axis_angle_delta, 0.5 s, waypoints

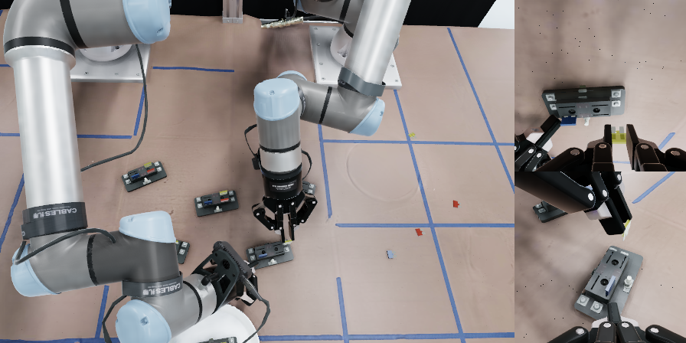R 654 53 20, -48 56 -68, 76 65 0, 0. L 600 123 64, 49 15 -86, -21 98 5, 16. Camera 871 14 798, -50 6 -86, 2 100 6

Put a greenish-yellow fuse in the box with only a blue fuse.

right position: 0.0 -0.1 0.1; rotation: 0.26 0.17 0.95 0.1; gripper: 0.0
left position: -0.4 -2.0 -0.4; rotation: -0.74 0.07 0.67 3.0; gripper: 0.0
